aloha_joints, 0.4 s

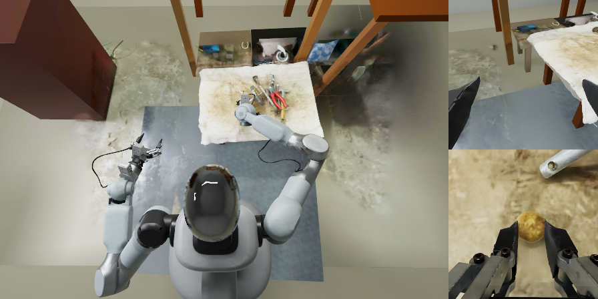R joints 18 58 -62 81 128 -27 57, 651 -121 16, 48 0 -88, 1 -100 0, 23. L joints 103 -55 -71 -134 -47 27 17, 418 327 216, 92 -27 -28, -28 -96 -2, 92. Camera -17 -34 1269, 33 1 -94, 1 -100 -1
[1.795, -0.962, -1.244, -2.341, -0.827, 0.468, 0.304, 1.00, 0.309, 1.012, -1.087, 1.414, 2.237, -0.476, 1.001, 0.25]

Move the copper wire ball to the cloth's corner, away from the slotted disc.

[1.795, -0.962, -1.244, -2.341, -0.827, 0.468, 0.304, 1.00, 0.350, 0.975, -1.068, 1.473, 2.289, -0.498, 1.053, 0.00]
